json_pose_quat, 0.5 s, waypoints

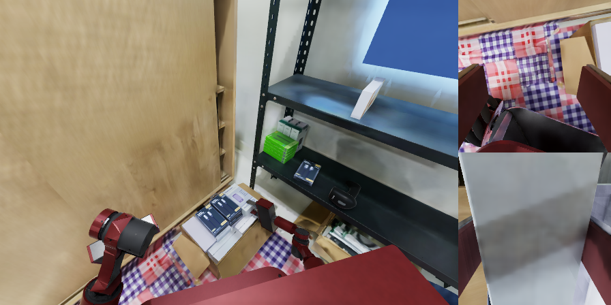R 615 -255 237, 81 48 -34, -29 -17 -94, 58. L 426 216 473, 32 12 -94, 36 -93 0, 59. Base. Head -14 40. Camera 89 -14 1087, 74 -18 -64, -24 -97 0
{"right": {"position": [0.615, -0.255, 0.237], "rotation": [0.499, -0.711, 0.405, -0.287], "gripper": 0.058}, "left": {"position": [0.426, 0.216, 0.473], "rotation": [0.032, -0.968, -0.180, -0.172], "gripper": 0.059}, "base": [0.000, 0.000, 0.000], "head": [-0.243, 0.698]}

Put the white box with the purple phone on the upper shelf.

{"right": {"position": [0.614, -0.257, 0.241], "rotation": [0.497, -0.711, 0.408, -0.286], "gripper": 0.017}, "left": {"position": [0.426, 0.217, 0.473], "rotation": [0.033, -0.968, -0.180, -0.172], "gripper": 0.060}, "base": [0.000, 0.000, 0.001], "head": [-0.242, 0.697]}
